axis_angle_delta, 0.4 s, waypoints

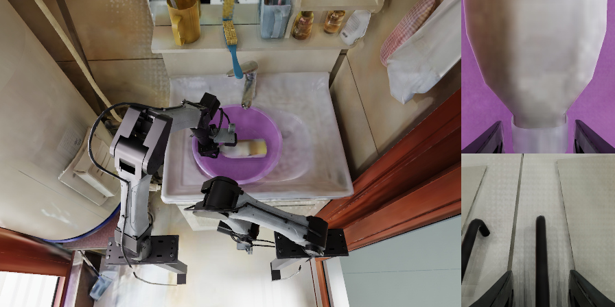R 140 -73 -263, 46 -4 -88, 8 100 -1, 40. L 345 35 -32, 0 -23 -97, -100 -3 0, 50. Camera -124 -14 847, 46 -1 -89, -4 -100 -1

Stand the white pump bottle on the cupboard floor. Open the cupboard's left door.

right position: -0.1 0.1 -0.1; rotation: 0.28 0.94 0.18 0.3; gripper: 3.4
left position: 0.0 0.0 0.0; rotation: -0.80 -0.17 0.58 0.1; gripper: 4.5
